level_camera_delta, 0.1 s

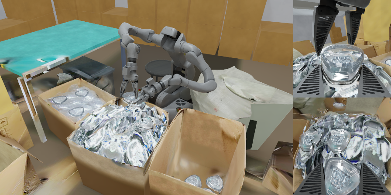R -127 872 1288, -11 87 -48, -92 10 39, 110. L -95 926 1316, -80 16 -58, -55 19 81, 114. Camera 1552, 0 56 83, 100 0 0

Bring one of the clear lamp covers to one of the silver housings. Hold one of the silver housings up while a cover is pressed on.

R502502500500500500488 L500500500500500500460
